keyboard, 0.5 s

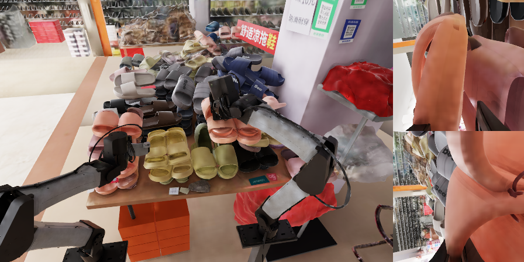R 78 379 721, -9 35 93, 12 93 -34, 9. L -295 520 668, -20 18 96, -5 98 -20, 31. Camera 711, 0 58 81, 100 0 0

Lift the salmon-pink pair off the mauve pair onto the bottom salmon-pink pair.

R> x9 L> x31
